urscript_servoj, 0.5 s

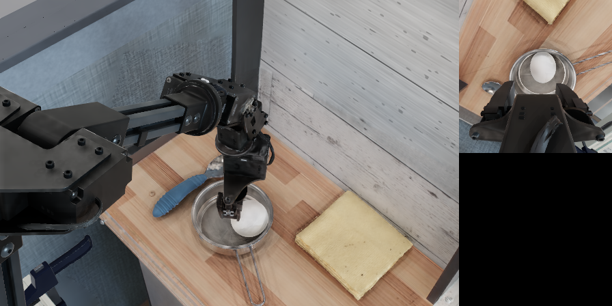R joints 17 14 22 1 50 66, 308 96 66, 3 2 -100, -77 -63 -3, 52. Camera 42 -194 645, 41 46 -79, 75 -66 0
servoj([0.2997, 0.2384, 0.3762, 0.0193, 0.8784, 1.1591])
rq_move(0)

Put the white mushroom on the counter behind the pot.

servoj([0.2938, 0.2452, 0.3827, 0.0152, 0.8732, 1.1625])
